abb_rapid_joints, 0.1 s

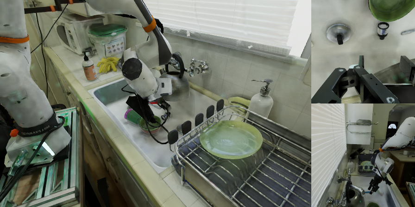R joints 6 18 -3 -142 111 156 -125, 486 48 185, 43 39 -81, -40 89 22, 60. Camera 251 -583 682, 25 78 -58, 94 -34 -5
MoveAbsJ [6.0,18.0,-3.3,-142.0,111.4,156.3,-125.2], vmax, fine, tool0;
g_MoveTo 60.3;

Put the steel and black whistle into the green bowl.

MoveAbsJ [7.3,32.8,-3.0,-134.0,128.2,146.9,-145.7], vmax, fine, tool0;
g_MoveTo 60.4;
